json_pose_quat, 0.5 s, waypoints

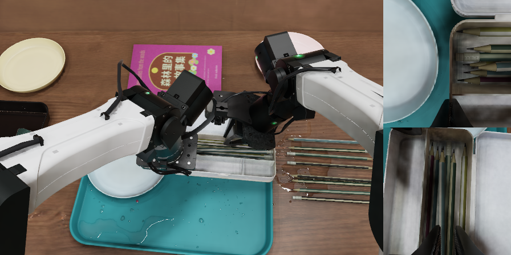R 351 -52 111, 0 52 -85, 100 0 0, 13. L 312 60 92, 23 1 -97, -6 -100 -2, 2. Camera 1 -14 729, 52 5 -85, 4 -100 -4
{"right": {"position": [0.351, -0.052, 0.111], "rotation": [0.192, -0.681, -0.680, -0.193], "gripper": 0.013}, "left": {"position": [0.312, 0.060, 0.092], "rotation": [0.008, -0.993, 0.031, -0.116], "gripper": 0.002}}

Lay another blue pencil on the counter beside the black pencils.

{"right": {"position": [0.346, -0.054, 0.083], "rotation": [0.208, -0.689, -0.675, -0.160]}, "left": {"gripper": 0.000}}
